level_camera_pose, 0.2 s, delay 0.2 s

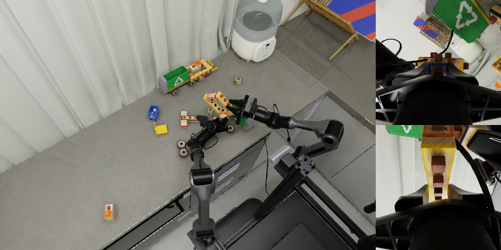R 207 1055 768, -93 2 38, -37 11 -92, 31. L 181 1143 737, 69 3 72, -59 61 53, 31. Camera 1302, 0 85 52, 100 0 0
R552764442407502538463511408031 L545786434569503572441561553031

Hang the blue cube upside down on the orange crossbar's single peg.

R552764442407502538463511408000 L548785433550498587433563540000
